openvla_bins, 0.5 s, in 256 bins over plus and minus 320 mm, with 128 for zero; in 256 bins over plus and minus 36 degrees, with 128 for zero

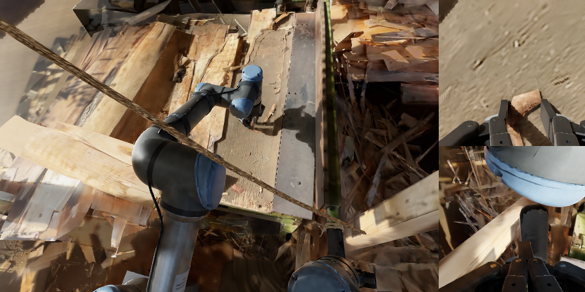R 289 291 507, 54 33 77, -83 10 55, 0. L 157 -105 1041, 12 51 85, 79 -57 23, 36. Camera 861, -12 -51 -85

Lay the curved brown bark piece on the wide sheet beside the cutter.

128 128 128 128 128 128 0 127 124 120 128 128 128 0
